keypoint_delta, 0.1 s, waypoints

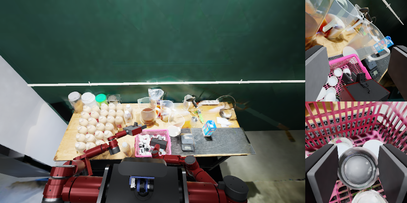R 92 1203 536, 22 66 71, 96 -1 -29, 36. L -71 982 548, 76 35 55, 62 -63 -47, 57. Camera 1269, 1 77 64, 100 -1 0

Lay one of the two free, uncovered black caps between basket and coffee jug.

R511464497472494501466504514 L500501501499501501505496497
